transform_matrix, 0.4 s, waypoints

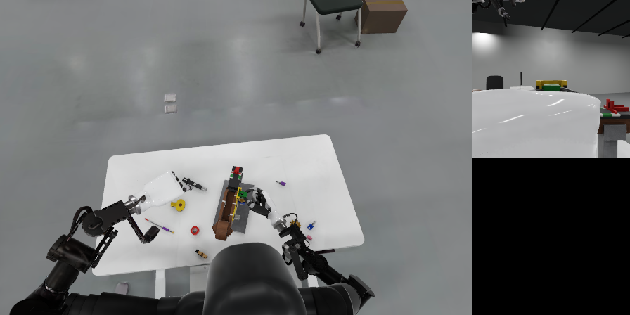R 388 -48 259, 28 91 32, 96 -29 0, 19, tips -57 134 183, -64 173 195, -55 135 143, -77 133 138, -98 136 136. L 331 159 452, 30 -18 -93, 24 -93 26, 46, tips 27 129 194, 33 191 203, 30 137 150, 52 135 148, 72 138 148. Camera 2 -7 1229, 50 -1 -87, -6 -100 -2
right matrix: -0.091 0.957 0.276 0.388 -0.310 -0.290 0.905 -0.048 0.946 -0.003 0.323 0.259; gripper: 0.019; thumb: -0.057 0.134 0.183; index: -0.064 0.173 0.195; middle: -0.055 0.135 0.143; ring: -0.077 0.133 0.138; little: -0.098 0.136 0.136
left matrix: 0.922 0.240 0.304 0.331 0.304 -0.935 -0.184 0.159 0.240 0.262 -0.935 0.452; gripper: 0.046; thumb: 0.027 0.129 0.194; index: 0.033 0.191 0.203; middle: 0.030 0.137 0.150; ring: 0.052 0.135 0.148; little: 0.072 0.138 0.148

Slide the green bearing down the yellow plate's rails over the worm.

right matrix: -0.089 0.957 0.275 0.388 -0.311 -0.289 0.905 -0.048 0.946 -0.005 0.323 0.255; gripper: 0.000; thumb: -0.057 0.134 0.184
left gripper: 0.050; index: 0.033 0.190 0.203
